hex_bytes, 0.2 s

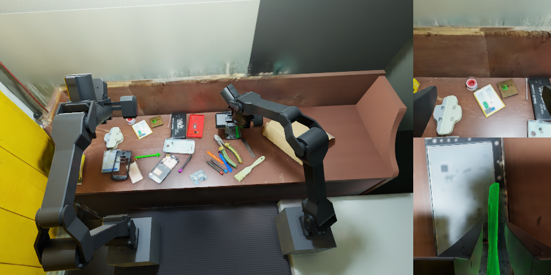R 115 827 567, 1 95 31, 100 -1 1, 18. L -305 559 471, -6 62 78, 100 2 7, 86. Camera 854, -2 85 52, 100 2 0

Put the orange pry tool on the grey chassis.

7F979A6DF83A814747CB9800800800800800800000
